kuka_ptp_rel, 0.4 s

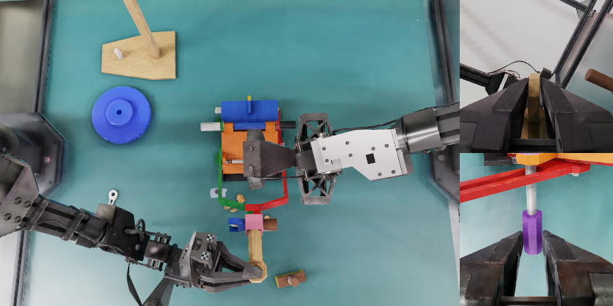R joints 7 13 26 -11 58 12, -3 -123 54, 17 -3 -98, 98 1 17, 14. L joints -30 33 38 -16 -76 73, -206 -15 133, -22 -97 11, -41 -1 -91, 7. Camera -156 -7 792, 22 4 -97, 0 -100 -5

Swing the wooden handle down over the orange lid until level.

R: PTP_REL {A1 -0.14, A2 1.33, A3 -1.68, A4 0.01, A5 0.29, A6 -0.26}
R: GRIP(0.0)
L: GRIP(0.0)
